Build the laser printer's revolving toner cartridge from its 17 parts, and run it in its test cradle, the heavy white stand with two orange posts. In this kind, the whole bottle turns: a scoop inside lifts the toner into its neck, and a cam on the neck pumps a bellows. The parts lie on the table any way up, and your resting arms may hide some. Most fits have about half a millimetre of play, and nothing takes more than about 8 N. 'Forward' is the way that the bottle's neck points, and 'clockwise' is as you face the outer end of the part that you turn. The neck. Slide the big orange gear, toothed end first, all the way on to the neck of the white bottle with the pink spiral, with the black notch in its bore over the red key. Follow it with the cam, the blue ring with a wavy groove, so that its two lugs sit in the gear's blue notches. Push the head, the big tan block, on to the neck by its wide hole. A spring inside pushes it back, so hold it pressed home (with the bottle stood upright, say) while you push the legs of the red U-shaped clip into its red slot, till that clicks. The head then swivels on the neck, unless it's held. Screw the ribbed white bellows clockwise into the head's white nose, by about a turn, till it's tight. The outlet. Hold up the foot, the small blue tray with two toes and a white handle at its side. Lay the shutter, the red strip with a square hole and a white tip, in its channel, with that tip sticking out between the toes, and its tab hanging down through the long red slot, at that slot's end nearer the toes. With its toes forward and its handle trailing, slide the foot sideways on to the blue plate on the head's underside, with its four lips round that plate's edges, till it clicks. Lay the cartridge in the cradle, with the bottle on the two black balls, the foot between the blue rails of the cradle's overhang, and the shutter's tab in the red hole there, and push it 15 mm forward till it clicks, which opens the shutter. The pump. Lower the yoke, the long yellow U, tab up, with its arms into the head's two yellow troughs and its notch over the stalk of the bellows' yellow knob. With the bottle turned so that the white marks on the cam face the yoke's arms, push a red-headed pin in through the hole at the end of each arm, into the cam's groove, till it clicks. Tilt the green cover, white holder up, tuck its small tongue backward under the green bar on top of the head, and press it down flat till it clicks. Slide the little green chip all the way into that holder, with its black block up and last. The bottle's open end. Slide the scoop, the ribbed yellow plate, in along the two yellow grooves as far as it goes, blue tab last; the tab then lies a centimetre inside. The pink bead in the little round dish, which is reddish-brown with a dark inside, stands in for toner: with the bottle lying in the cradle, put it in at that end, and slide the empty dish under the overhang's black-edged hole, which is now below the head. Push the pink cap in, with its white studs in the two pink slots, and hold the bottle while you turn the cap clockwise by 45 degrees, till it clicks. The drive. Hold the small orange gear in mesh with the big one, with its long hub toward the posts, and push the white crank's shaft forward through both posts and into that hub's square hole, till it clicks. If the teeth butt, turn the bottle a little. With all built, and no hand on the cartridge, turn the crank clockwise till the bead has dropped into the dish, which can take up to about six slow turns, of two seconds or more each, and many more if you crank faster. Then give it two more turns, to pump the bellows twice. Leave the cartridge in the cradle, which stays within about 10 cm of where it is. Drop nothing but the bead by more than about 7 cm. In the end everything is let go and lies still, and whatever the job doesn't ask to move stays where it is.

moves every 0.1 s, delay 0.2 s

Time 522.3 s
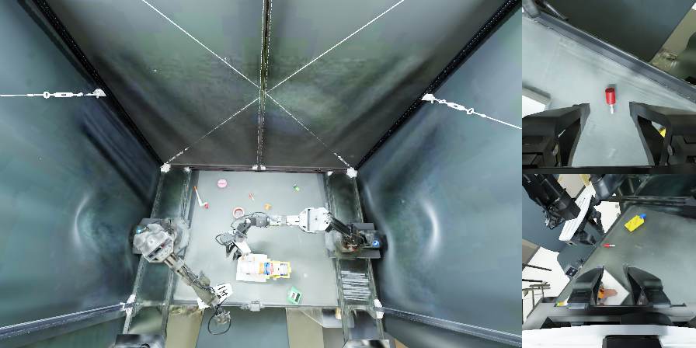C564 R470783273456553427442545568035 L462801237504600497591498541044

R495486502499501503500 L498516502
R496486502499500503500 L498514502
R496486502500500503500 L498513502
R496486502500500503500 L498513502
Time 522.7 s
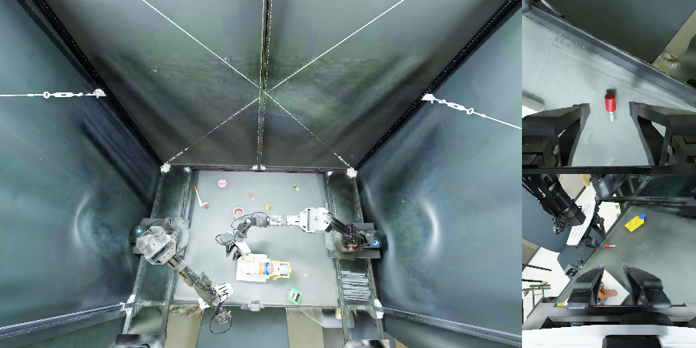C564 R470783273456552427442545568035 L462806236504600497590498543044

R495486502499501504500 L498513502
R495485502499500504500 L498512503
R496486502499500503500 L498508503
R496486502499500503500 L498506503
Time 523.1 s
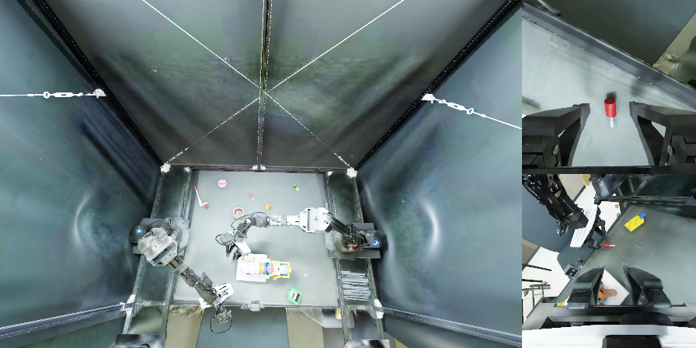C564 R470783273456553427442545568035 L462809236504600497590498543044

R496486502499500503500 L498505503
R495486502500500504500 L498505503
R495486502500500504500 L498504502
R495486502499501503500 L498504503
R496486502499500503500 L498504503
R496486502499500503500 L498504503
R496486502500500504500 L498504503
R495486502500500504500 L498504503
R496486502499500503500 L499503502
R496486502499500503500 L500502501
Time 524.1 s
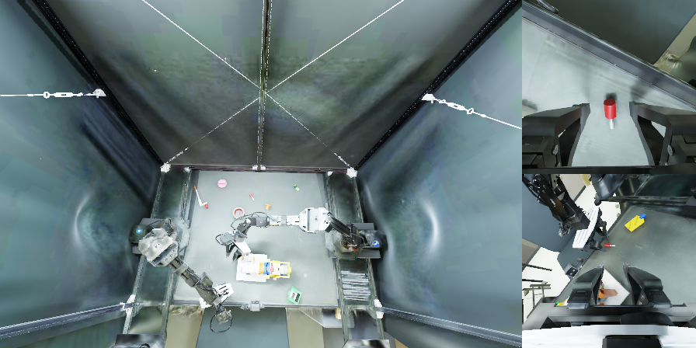C564 R470783273456553427442545568035 L462810237503600498590498543044

R496486502499500503500
R495486502499501504500
R495486503500500504500
R496486502500500503500
R496486502499500503500
R496485502499500504500
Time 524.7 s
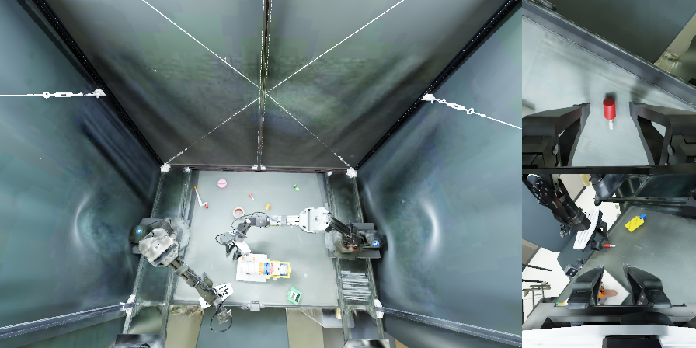C564 R470783273456553427442545568035 L462811237503600498590498543044

R496485502499500504500
R496486502499500503500
R496486502499500503500
R495486502499501503500
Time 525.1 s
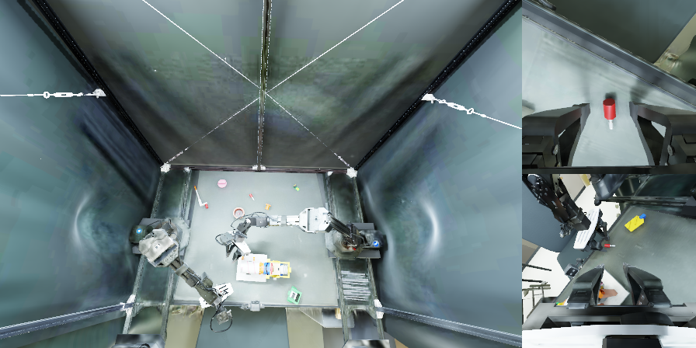C564 R470783273456552427442545568035 L462811237503600498590498543044

R495486502500500504500
R496486502500500504500
R496486502499500503500
R496486502499500503500 L500501500
R496486502499500503500 L499504501
R495486502500500504500 L499503501
R495486502500500504500 L499502501
R495486502499501503500
R496486502499500503500
R496486502499500503500
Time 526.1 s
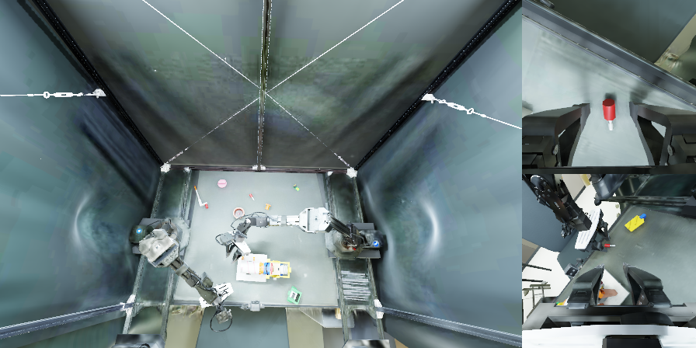C564 R470783273456553427442545568035 L461812237503600498590498543044

R496486502499500503500
R495486503500501504500
R495486503499501504500
R496486502499500503500
R496486502499500503500
R496486502500500503500
R496486502500500503500
R496486502499500503500
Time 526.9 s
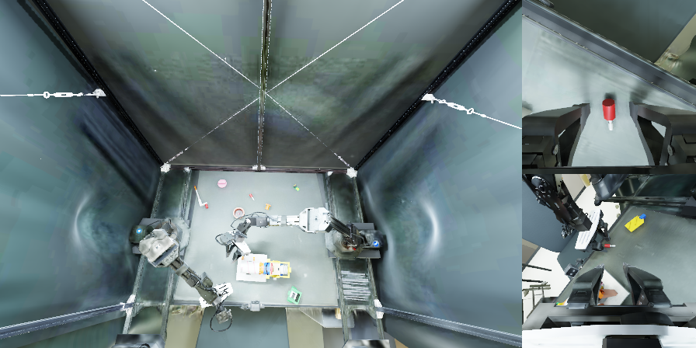C564 R470783273456552427442545568035 L461812237503600498590498543044

R495485502499500504500
R495485502499501504500
R495485502499501503500
R496486502499500503500
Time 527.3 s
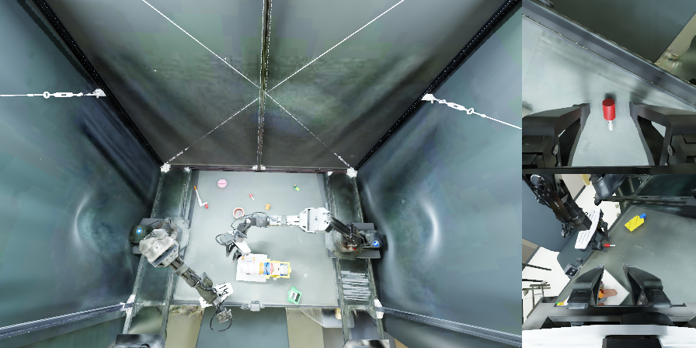C564 R470783273456553427442545568035 L461812237503600498590498543044

R496486502499500503500
R496486502500500504500
R496486502500500504500
R496486502499500503500
R496486502499500503500
R496486502499500503500
R496486502499500503500
R495486502500500504500
R495486502500500504500 L500500500500499500462
R495486502499501503500 L500500500500499500462
R496486502499500503500 L500500500500500500477
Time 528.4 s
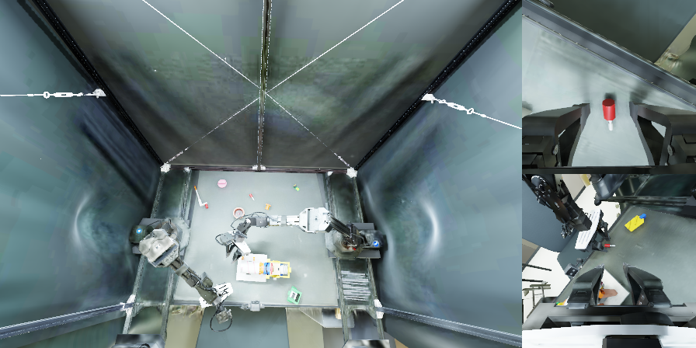C564 R470783273456553427442545568035 L461812237503600498590498543037

R496486502499500503500 L500500500500500500493
R496486502499500504500 L500500500500500500493
R495486502500500504500 L500500500500500500493
R495486502499501503500
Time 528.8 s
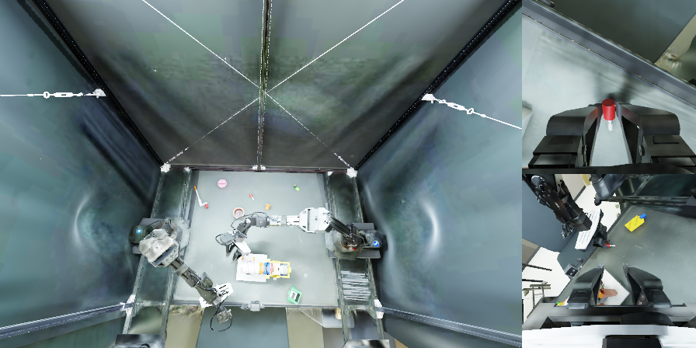C564 R470783273456552427442545568035 L461812237503600498590498544013

R496486502500500503500
R496486502499500503500
R496486502499500504500
R495485502499500504500
R495486502499501503500
R496486503500501503500
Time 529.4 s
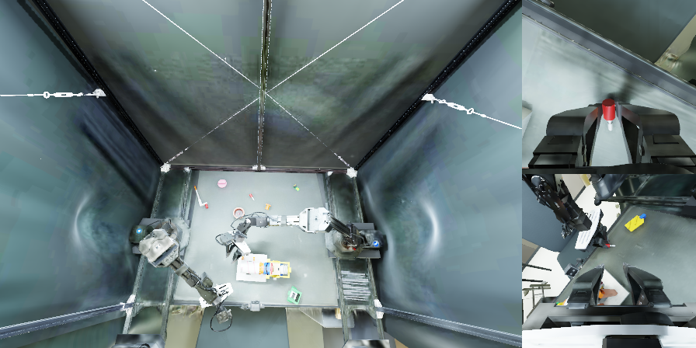C564 R470783273456552427442545568035 L461812237503600498590498544013

R496486502500500503500
R496486502499500503500
R496485502499500504500
R495485502499500504500
R496485502499501503500
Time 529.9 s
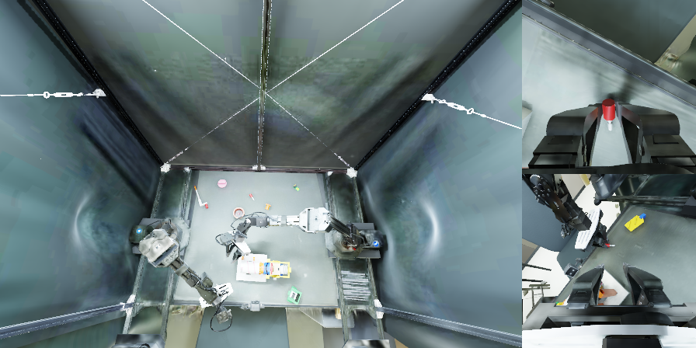C564 R470783273456553427442545568035 L461812237503600498590498544013

R496486502499500503500
R496486502499500503500
R496486502499500503500
R495486502499501504500
R495486502499500504500
R496486502499500503500
R496486502500500503500
R496486502500500503500
R496486502499500503500
R495485502499500504500
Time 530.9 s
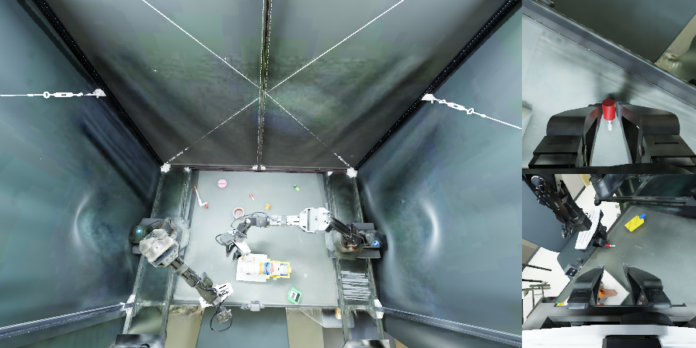C564 R470783273456553427442545568035 L461812237503600498590498544013

R495485502499500504500
R495485502499501503500
R495486502499501503500
R496486502499500504500 L500491500
R496486502499500504500 L500482500
R496486502499500503500 L501475499
R496486502500500503500 L503468496
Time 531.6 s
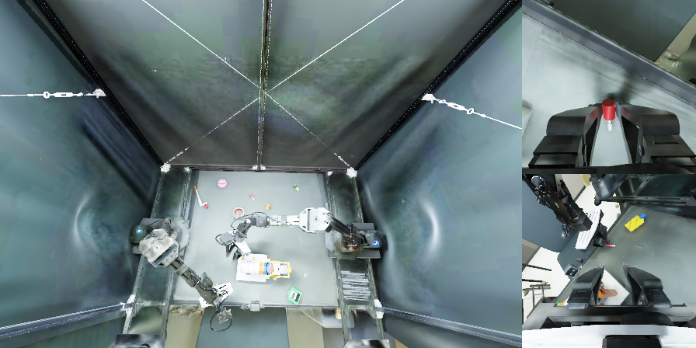C564 R470783273456552427442545568035 L461811238502600499590498544013

R496486503500500503500 L505475495497500498490
R495486502499501503500 L506483495497500498490
R495485502499501503500 L505489494498500498490
R495485502499501504500 L505490495498500498490
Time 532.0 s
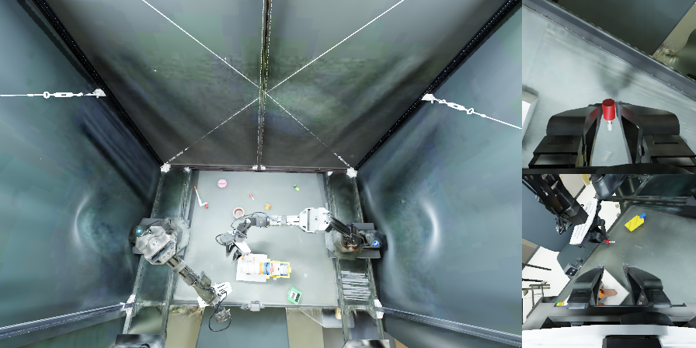C564 R470783273456553427441545568035 L460806239501600500590499544013

R495485502499500504500 L506490495498501498490
R496486502499500503500 L506490495497500497490
R496486502499500503500 L506491495497500497490
R496486502499500503500 L505491495498500498490
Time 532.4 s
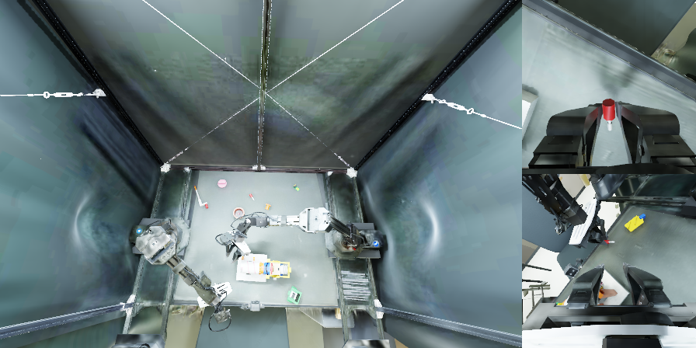C564 R470783273456553427442545568035 L460805239501600500590499544013

R496486502499500503500 L504492496
R496486502499500503500 L504492496
R495486502499500504500 L505492495498501498490
R495486503500501504500 L505492495498501498490
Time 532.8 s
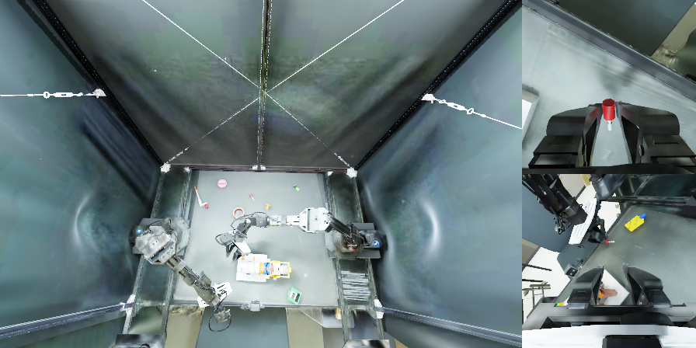C564 R470783273456553427442545568035 L460805239501600500590499544013

R495486502499501503500 L505492495498500498490
R496486502499500503500 L505492495498500498490
R496486502499500503500 L505492495498501498490
R496486502499500504500 L505492495498501498490
R496486502500500504500 L505492495498500498490
R496486502500500503500 L505492495498500498490
R496486502499500503500 L505492495498501498490
R496486502499500503500 L505492495498501498490
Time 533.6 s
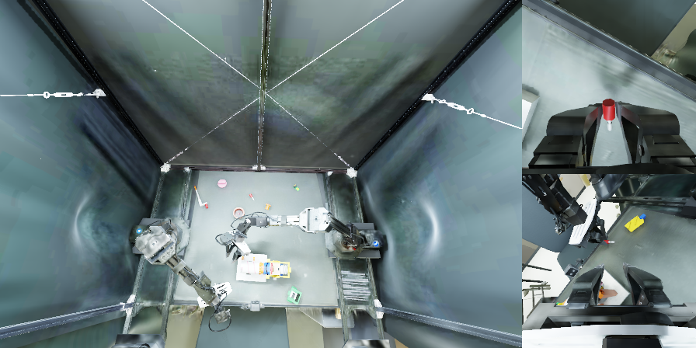C564 R470783273456552427442545568035 L460805239501600500590499544013

R496485502499500503500 L505492495498500498490
R495485502499501504500 L505492495498500498490
R495485502499501504500 L505492495498501498490
R496486502499500503500 L505492495498501498490
R496486502499500503500 L505492495498500498490
R496486502499500503500 L505492495498500498490
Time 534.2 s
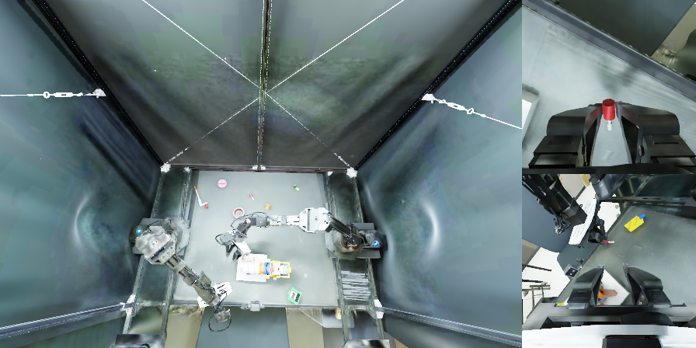C564 R470783273456552427442545568035 L460805239501600500590499544013

R496486502500500503500 L505492495498501498490
R496486502500500503500 L505492495498501498490
R496486502499500504500 L505492495498500498490
R495485502499500504500 L505492495498500498490
R496485502499501503500 L505492495498501498490
R496486502499500503500 L505492495498501498490
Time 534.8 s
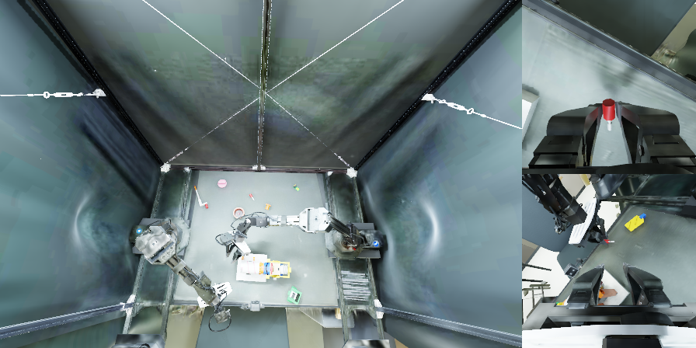C564 R470783273456553427442545568035 L460805239501600500590499544013

R496486502499500503500 L505492495498500498490
R504477512498500501494 L512487489498495498490
R511469521497500498494 L519483484497490498490
R516462528496500496500 L523483482498487499490
R522462531496499495492 L524484485498485500490
R526466530496499495492 L524484488498484500490
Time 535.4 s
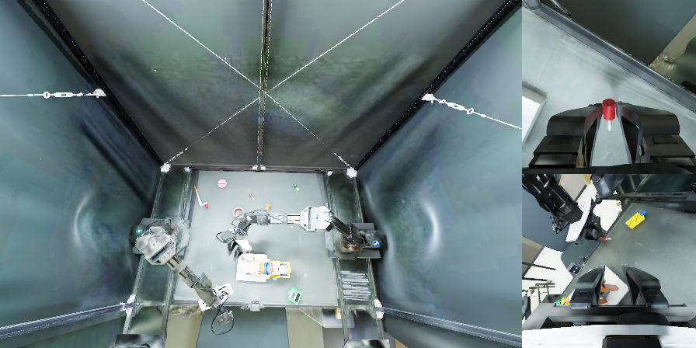C564 R473781277459553426444549566030 L463802236502600499587499550013

R527470528496499495495 L524483489498485500490
R529475528496499494493 L524483491498485500490
R531477528496499493493 L524482493498485499490
R531480527495499493500 L524482495498485499490
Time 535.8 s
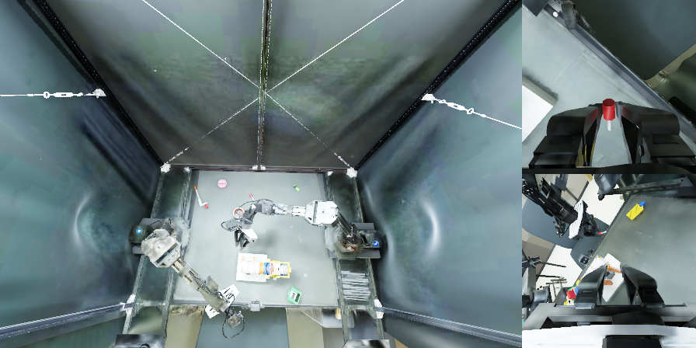C564 R482775287465553423449558564022 L470798232501600499576500565013

R532483526495500493493 L524481497498485500490
R534487525495500493494 L523482499498485500490
R534488524495499493500 L523481500498485500490
R535490522494499493500 L523481502498485500490
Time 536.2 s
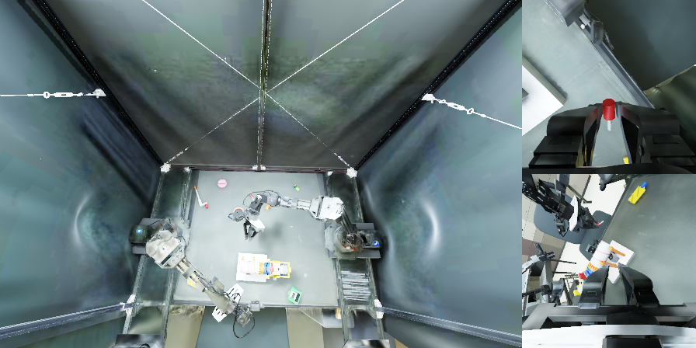C564 R493774296472553420456567560013 L476794231500600498563501578013

R536492521494500493500 L523481504498485500490
R535493520494500493500 L523481504498485499490
R536495519493500493500 L522482506498485499490
R537497517492500493500 L522481506498485499490
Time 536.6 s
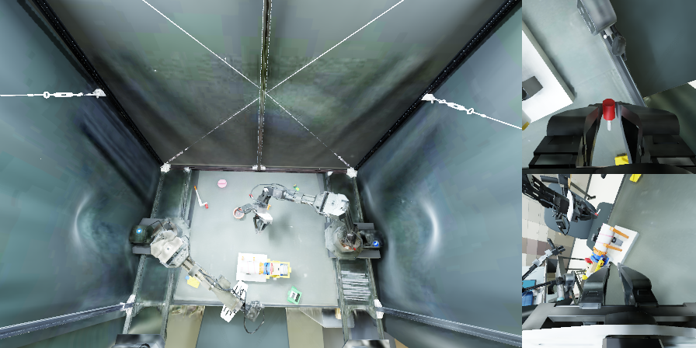C564 R506776303479551416465576555012 L482790233499600498547503588013

R536498516492500494500 L521480507498485500490
R536500514491500495500 L521481509498485500490
R537502512490500495500 L521481510498485500490
R537503511490500495500 L520481511498485499490
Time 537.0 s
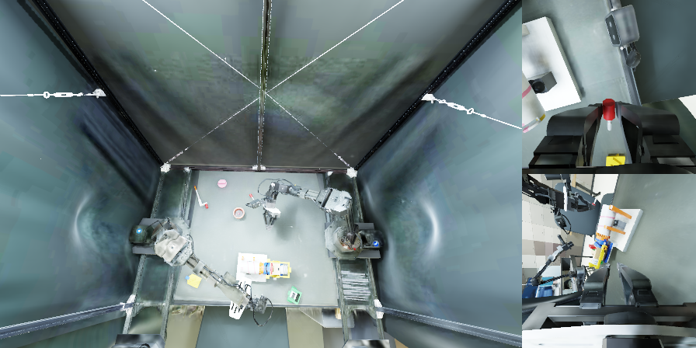C564 R519779309484545412475585547012 L488786236498600497530504595013

R536508508490500495500 L520481512498485499490
R536513506489501495500 L519481513498485499490
R535515505489501495500 L518481513498485500490
R522508504492501498500 L521480517498482500490
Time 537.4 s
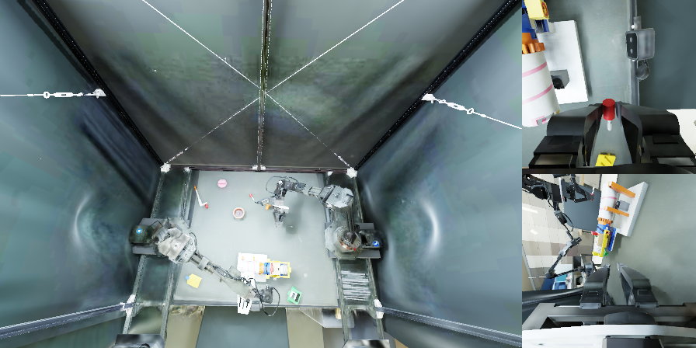C564 R532783312487536407483591538012 L493782240498600496512505599013

R510502502496500500500 L522479521498480500490
R503497500 L523478524498478500490
R501496499 L523478526498478500490
R501496499 L522479526498478500490
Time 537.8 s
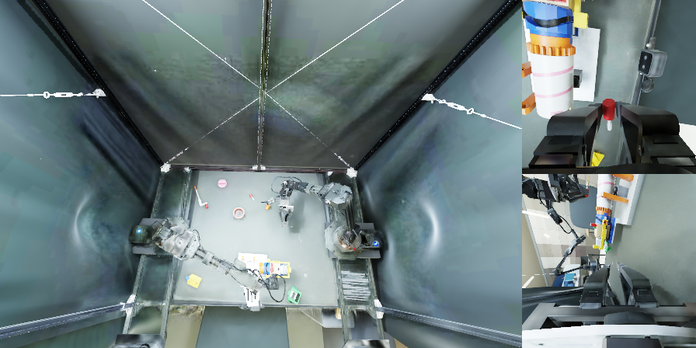C564 R539787314488530405488594531012 L499777246497600494489506599013

R501496499 L521479527498478500490
R501496499 L520481528498478500490
R500496500 L518482528498479500490
R500496499 L517484529498479500490
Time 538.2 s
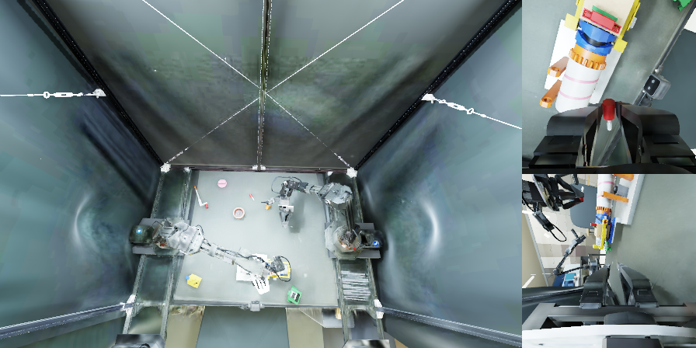C564 R539787314488530405488594531012 L505773256496600492462506592013

R500497500 L517485529498478500490
R500497500 L516486529498478500490
R500497500 L515488529498478501490
R500497500 L515491528498478501490
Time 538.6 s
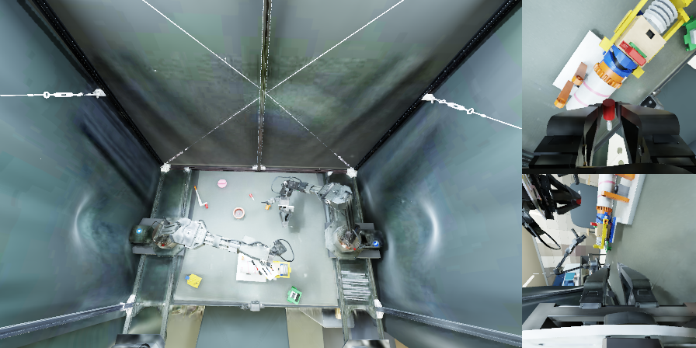C564 R539787313488529405488594531012 L510770266496599489438506578013

R500497500 L514493528498478500490
R499497500 L514495527498478500490
L514497526498479500490
L513502524498479501490
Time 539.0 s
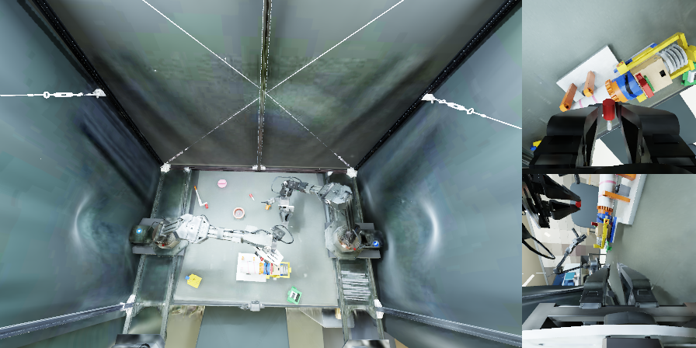C564 R539787313488529405487594530012 L513770276496599487419505558013

L514504523498478501490
L514509520498478501490
L513513518498479501490
L511521514499480501490
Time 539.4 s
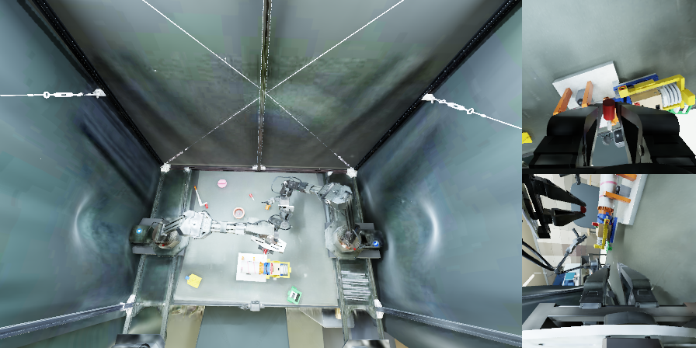C564 R539786313488528405487594530012 L517773283497599484406503534013

L509525511499482502490
L507519506499488501490
L504515503499494500490
L502513502499497500490
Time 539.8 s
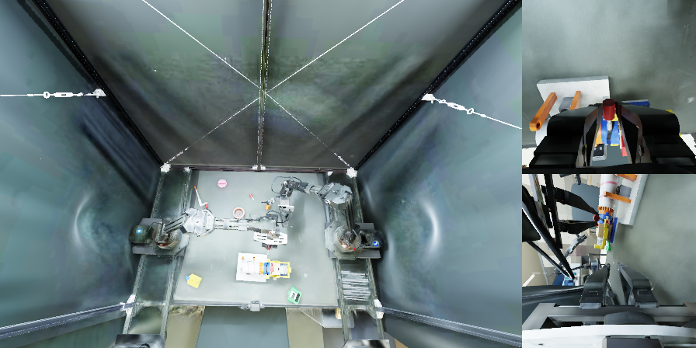C564 R539786313488528405487595530012 L521782288499598482401501511013

L501512502
L501507502
L501505503
L501504503
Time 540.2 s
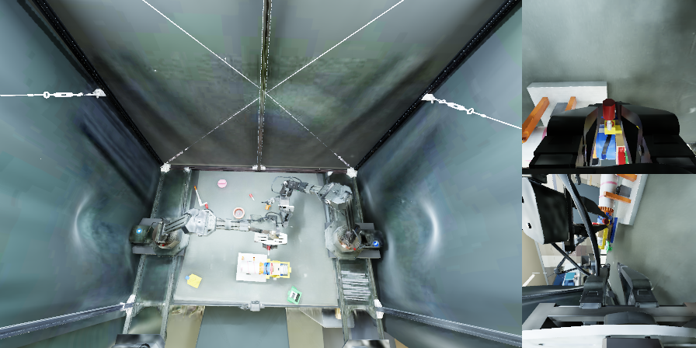C564 R539786313488528405486594530012 L521788288498598481400500507013

L500505503
L500504502
L501504503
L501504504
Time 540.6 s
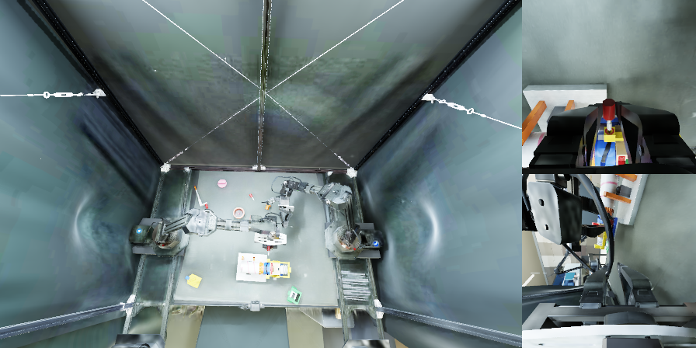C564 R539786313488528405486594530012 L521791288498598481400500507013

L501502504
L501499503
L500497503
L500496502
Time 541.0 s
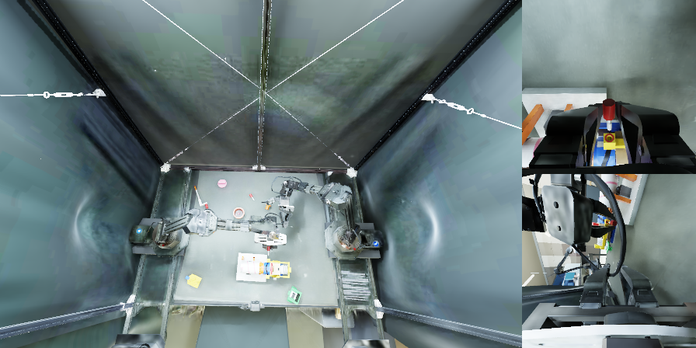C564 R539786313488528405486594530012 L521793288498598481400500506013

L500495502
L501495502
L501494502
L501494502
